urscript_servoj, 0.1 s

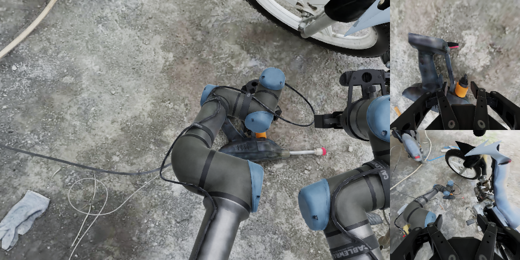R joints -73 -54 -112 -78 83 14, 370 -282 802, 47 -1 -88, 1 -100 2, 87. L joints -111 -182 -32 -60 92 -44, 729 -195 44, -3 6 -100, 37 -93 -7, 63. Camera -230 60 1984, 45 -2 -90, -4 -100 0
servoj([-1.2748, -0.9389, -1.9554, -1.3681, 1.4420, 0.2520]) # right
rq_move(0) # right
servoj([-1.9439, -3.1813, -0.5597, -1.0471, 1.6125, -0.7600]) # left
rq_move(72) # left

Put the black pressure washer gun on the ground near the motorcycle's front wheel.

servoj([-1.9465, -3.1436, -0.5960, -1.0503, 1.6119, -0.7627]) # left
rq_move(71) # left
